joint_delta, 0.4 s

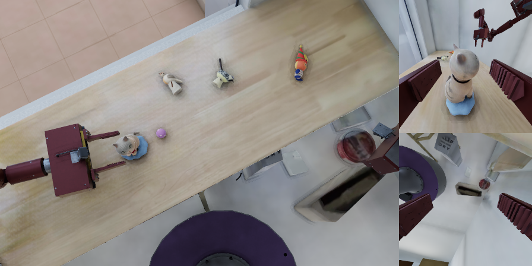R joints 155 -36 -112 -116 80 127 6, 317 -417 82, 0 1 -100, 63 -78 -1, 92. L joints 60 60 -72 -90 -120 68 84, 401 223 91, 11 -99 0, -99 -11 3, 68. Camera 224 45 1044, 19 -3 -98, -13 -99 0

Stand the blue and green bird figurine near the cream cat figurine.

L410408575378588410247524
